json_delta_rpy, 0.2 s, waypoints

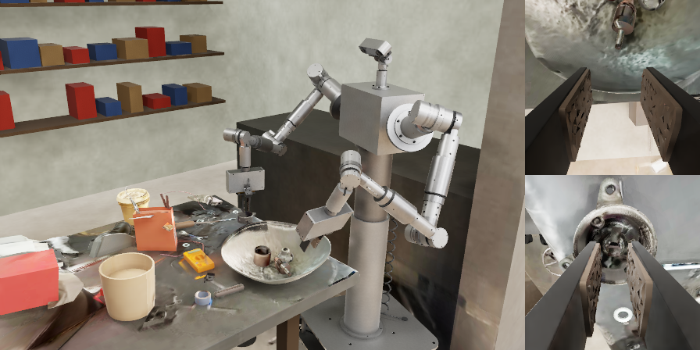R 452 -153 65, 1 0 -100, 100 -2 1, 16. L 435 417 177, 14 -48 -86, -96 -26 -1, 32. Camera 1018 1616 884, -32 -88 -34, -94 34 0

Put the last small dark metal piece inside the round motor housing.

{"right": {"position": {"x": -3.5, "y": -2.3, "z": 5.3}, "rotation": {"roll": 0.1, "pitch": 0.1, "yaw": -0.6}}, "left": {"position": {"x": 0.2, "y": 0.1, "z": 0.2}}}
